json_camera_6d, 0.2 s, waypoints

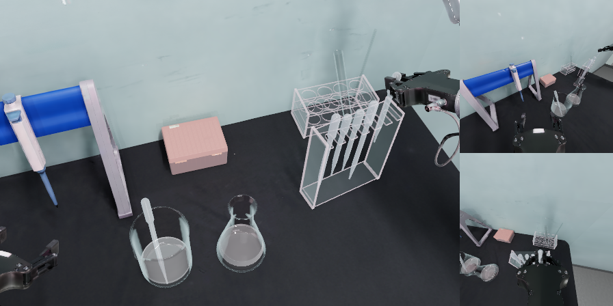R 250 -107 741, -39 -29 87, 89 -36 28, 10. L -265 117 636, 22 -35 91, 97 20 -16, 68. Camera 799, 0 -61 -79
{"right": {"position": [0.250, -0.107, 0.741], "rotation": [-0.235, -0.886, -0.401, 0.888, -0.363, 0.281], "gripper": 0.010}, "left": {"position": [-0.265, 0.117, 0.636], "rotation": [0.128, -0.916, -0.381, 0.967, 0.201, -0.158], "gripper": 0.068}}

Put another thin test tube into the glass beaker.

{"right": {"position": [0.261, -0.120, 0.694], "rotation": [-0.230, -0.882, -0.412, 0.890, -0.362, 0.278], "gripper": 0.008}, "left": {"position": [-0.265, 0.118, 0.637], "rotation": [0.128, -0.916, -0.381, 0.967, 0.200, -0.157], "gripper": 0.069}}
